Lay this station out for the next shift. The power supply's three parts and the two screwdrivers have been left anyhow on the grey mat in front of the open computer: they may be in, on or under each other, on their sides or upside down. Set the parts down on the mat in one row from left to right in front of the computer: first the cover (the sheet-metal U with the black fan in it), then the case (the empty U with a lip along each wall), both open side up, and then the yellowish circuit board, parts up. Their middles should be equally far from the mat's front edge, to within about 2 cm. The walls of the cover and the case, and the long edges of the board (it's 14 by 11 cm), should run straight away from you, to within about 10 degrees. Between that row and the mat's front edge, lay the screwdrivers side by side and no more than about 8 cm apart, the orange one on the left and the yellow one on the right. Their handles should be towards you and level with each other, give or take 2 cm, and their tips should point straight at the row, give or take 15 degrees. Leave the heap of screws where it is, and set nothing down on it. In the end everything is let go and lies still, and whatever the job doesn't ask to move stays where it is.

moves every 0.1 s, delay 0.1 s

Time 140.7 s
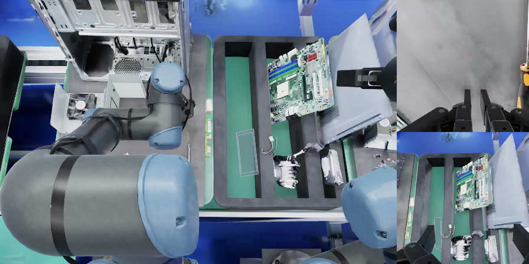C570 R578638327498588548600502500088 L467743354478597513451500413000

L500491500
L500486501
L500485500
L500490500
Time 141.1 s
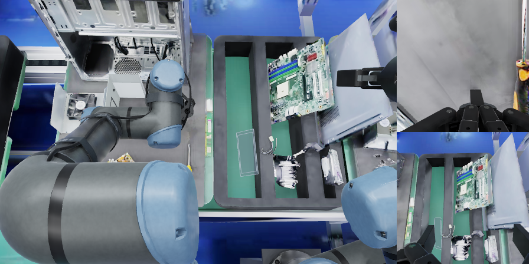C570 R578638327498588548600502500088 L467739354478597513451500413000

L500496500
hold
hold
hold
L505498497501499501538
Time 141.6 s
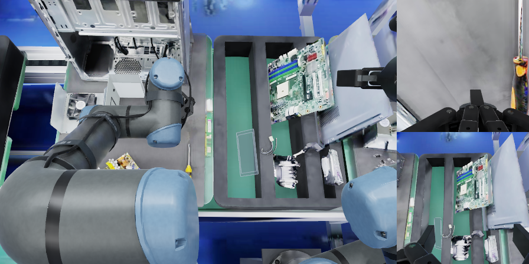C570 R578638327498588548600502500088 L467738354478597513451500413000

L510497494501497502538
L514497491501496503537
L513497490501496503525
L513496491502496503513
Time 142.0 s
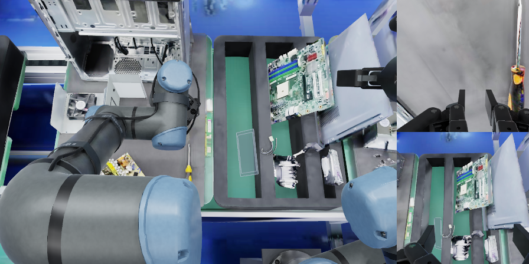C570 R578638327498588548600502500088 L470737351475596513454500411037

L513496490502496504500
L513497490501496504500
L510498492500497503500
L503499492501497502500
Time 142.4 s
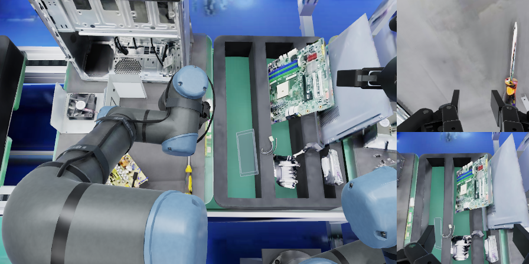C570 R578638327498588548600502500088 L475736348470594513459500409038

L497500491501497502500
L494500489501497502500
L495500490501497501500
L495500491501498501500
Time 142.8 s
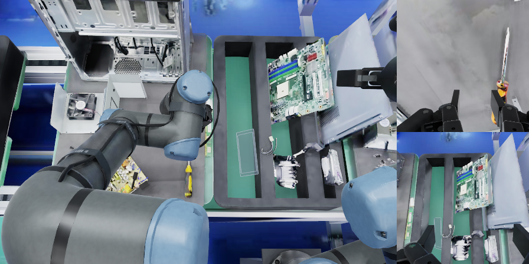C570 R578638327498588548600502500088 L474736345468594513462500408038

L495500492501498502500
L495500493
L496500493500498501500
L497500494
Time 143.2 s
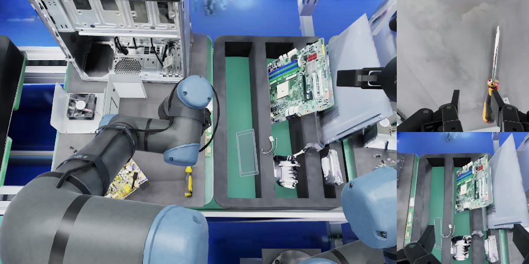C570 R578638327498588548600502500088 L472736342466593513464500407038

L497500494501498501500
L497500494
L497500495
L498500496500499501500
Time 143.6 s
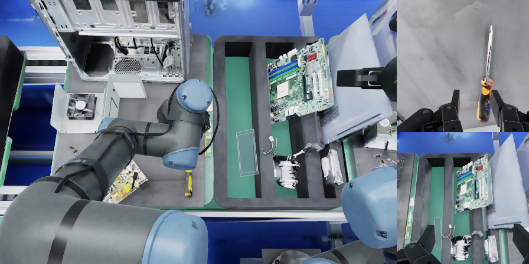C570 R578638327498588548600502500088 L471736341465593514465501406038

L498500496
L498500496
L498500497
L498501497500499501500
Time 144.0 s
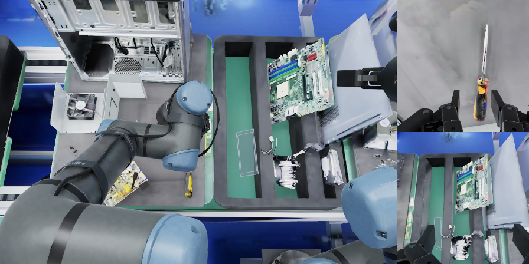C570 R578638327498588548600502500088 L470736339464592513466500406038

L498500497
L498501497
L499501496
L499501497
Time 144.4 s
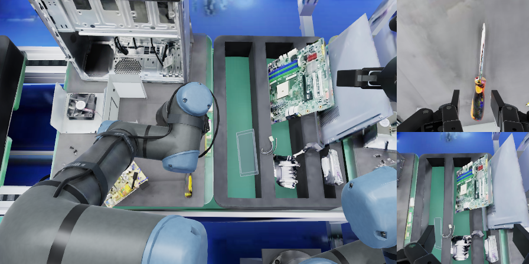C570 R578638327498588548600502500088 L470736339463592513467500406038

L499500497500499501500
L498500497
L498500497
L498500497
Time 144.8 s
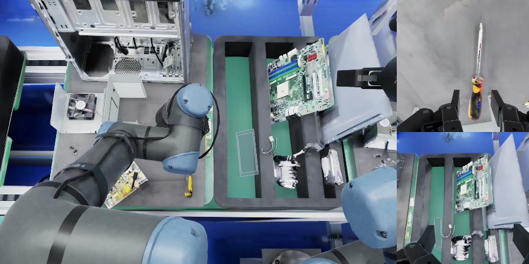C570 R578638327498588548600502500088 L469736338462592513468500405038

L499500498
hold
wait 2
L498506500
L495512500
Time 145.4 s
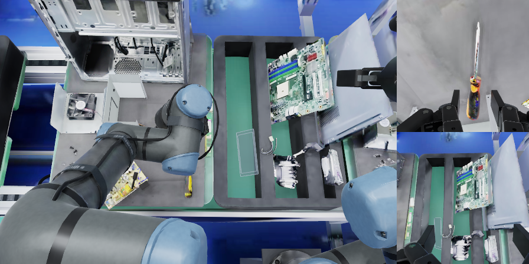C570 R578638327498588548600502500088 L469736338462592513468500405038

L493516501
L494516501
L496512501
L497510500500500500489
